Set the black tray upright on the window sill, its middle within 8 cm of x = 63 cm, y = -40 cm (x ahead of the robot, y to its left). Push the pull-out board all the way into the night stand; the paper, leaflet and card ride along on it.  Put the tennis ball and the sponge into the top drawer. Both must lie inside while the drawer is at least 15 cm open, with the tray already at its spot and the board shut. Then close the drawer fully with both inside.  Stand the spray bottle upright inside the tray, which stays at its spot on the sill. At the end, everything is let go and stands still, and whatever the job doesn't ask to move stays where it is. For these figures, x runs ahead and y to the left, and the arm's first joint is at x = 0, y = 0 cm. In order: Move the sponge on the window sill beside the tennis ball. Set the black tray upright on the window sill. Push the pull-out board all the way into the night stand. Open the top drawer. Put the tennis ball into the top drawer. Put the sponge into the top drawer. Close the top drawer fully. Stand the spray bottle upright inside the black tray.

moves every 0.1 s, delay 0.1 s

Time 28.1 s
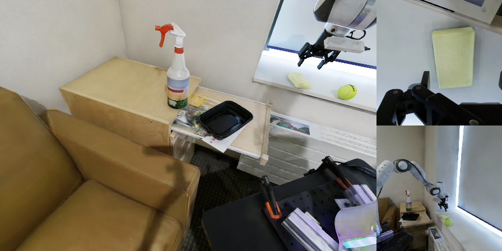C543 R645592448498598520400497508088e618469338

R504540515500491500500
R504545517501494500500
R504546518501496500500
R504539518502498499500
R503531517503499499500
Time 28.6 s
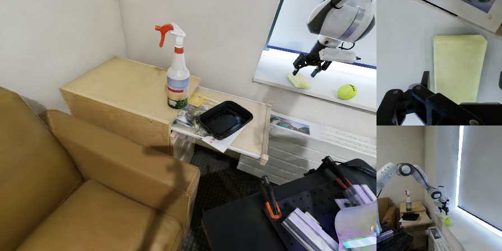C543 R646605449496598517400496500088e621476343

R503519515503499499500
R503510512503500499500
R503504510503500499500
R503501509503500499500
R503501507503500499500
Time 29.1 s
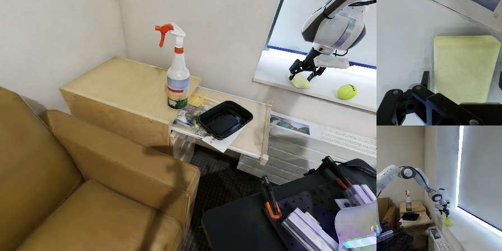C543 R646611452496598518400496499088e622482346

R502501506
R502502505
R501502503
R501502502
hold
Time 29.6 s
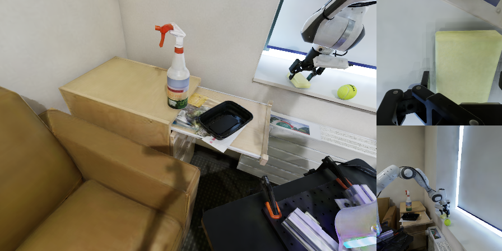C543 R646611453497598520400497500088e622482346

hold
hold
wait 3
R500499499500500500460
R500499499500500500460
R500499499500500500460
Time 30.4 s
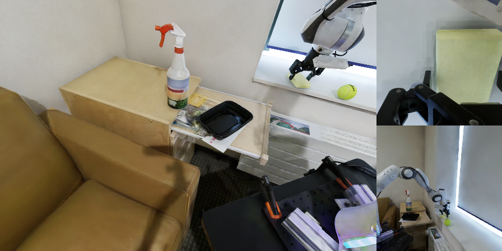C543 R646611454497598520400497499079e622483346

R500499499500500500460
R500498499500500500460
R500498499500500500460
R500490499500500500460
R500482499500500500460
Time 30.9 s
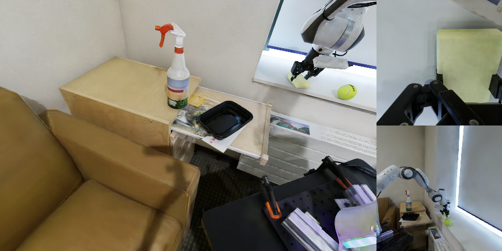C543 R646611454497598520400497500058e622482346

R500476499
R499473497
R499479494
R498486491
R498492489497500500490
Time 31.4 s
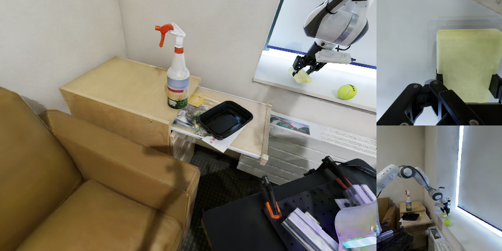C543 R647605456497597523400497499058e622480345

R498496488496500500490
R497497488496500501490
R498496490
R499496492
R500497495
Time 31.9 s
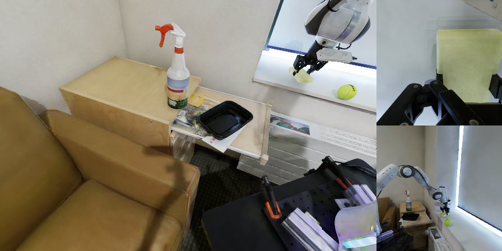C543 R646604454496598521400497499058e622479345

R500499497
hold
hold
hold
hold
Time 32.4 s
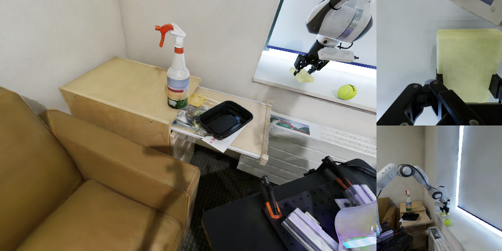C543 R646603453496598520400496499058e621478344

R500501502
R500501502
R500501502
R500501502
R500501502
R500501502
R510500501501504499490
R520500500501509499490
R535499498501516499490
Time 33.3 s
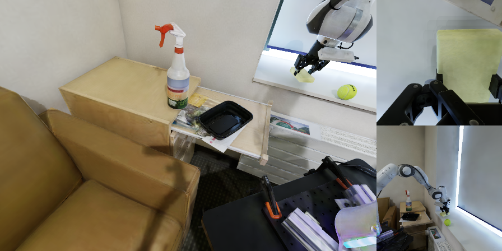C543 R647603453497598519400496501058e622478344

R546499498501522499490
R552498498501525500490
R553498500502527500490
R543508503502523501490
R534518506502519501490
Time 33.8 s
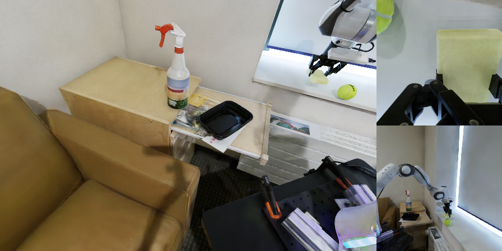C543 R665602449504598519404499529058e623478343

R519526509502512501490
R509531511502507501490
R504524513502504501490
R502516513503502501490
R502508513503501501490
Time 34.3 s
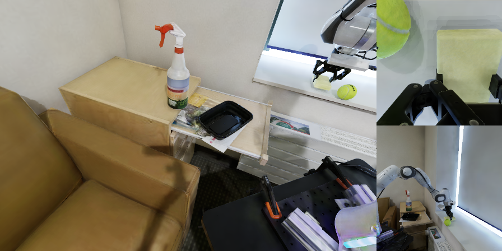C543 R671608447506598517409499541058e625482346

R502504513503501501490
R501503512503501501490
R501504511
R501505509502500501530
R501504506501500500530
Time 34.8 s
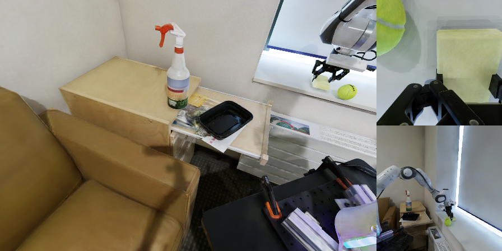C543 R671609449506598518409498542058e625484346

R501503504501499500530
R501501502501499500522
R500499501500499500513
hold
R500498499
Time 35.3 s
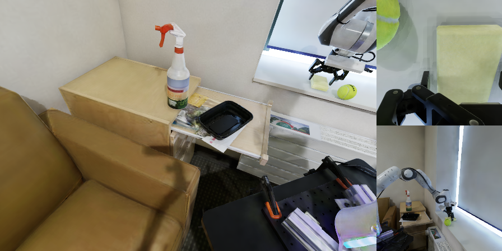C543 R672610451506598520409497542088e625486347

R499499498
R499499497
R499500497
R499500497
R499500497
R499500497
R499500497
R499500497
R499499498
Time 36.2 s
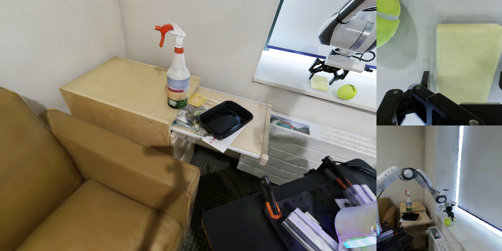C543 R672610451506598520409497542088e625486347

R500499498
R500499498
hold
R500485499
R500472499
R497447497
R494427494
R474429479
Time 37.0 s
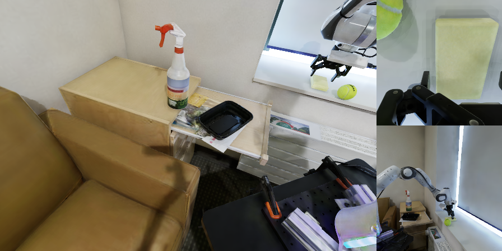C543 R672603452505598520409496541088e624482345

R454439463
R435465448
R424485438
R421497435
R423501435501502497500
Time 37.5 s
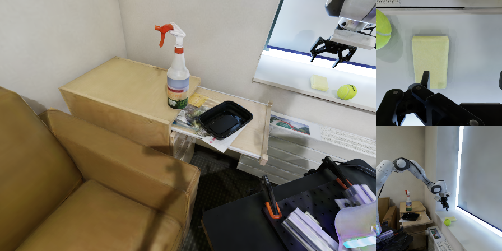C543 R654586443503598519408495540088e616465334

R425502435501503498500
R427500436502504499500
R429501437502505501500
R430501438503506503500
R431504438503508505491
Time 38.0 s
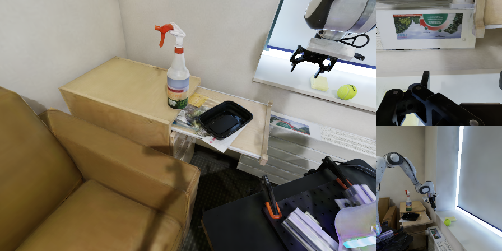C543 R625590423503598517409496542088e606454323

R432506439503510506491
R431509439504512508488
R431511440504513511494
R432514440504515513488
R435515441504516513492
